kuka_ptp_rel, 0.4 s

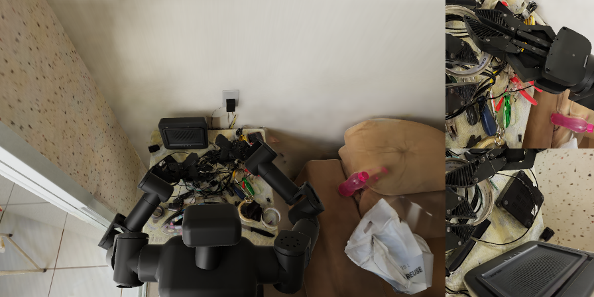R joints -47 -28 49 -96 -19 47 48, 516 47 119, 14 73 -67, 98 -18 0, 9. L joints -16 29 -25 -126 2 61 -50, 440 29 118, 32 -72 -62, -91 -40 0, 26. Camera -87 -43 1302, 48 2 -87, 3 -100 0

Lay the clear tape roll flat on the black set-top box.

R: PTP_REL {A1 -0.18, A2 0.01, A3 0.22, A4 0.36, A5 0.06, A6 -0.44, A7 0.55}
R: GRIP(30.4)
L: PTP_REL {A1 -0.13, A2 -0.06, A3 -0.12, A4 0.09, A5 -0.07, A6 0.28, A7 0.02}
L: GRIP(0.0)
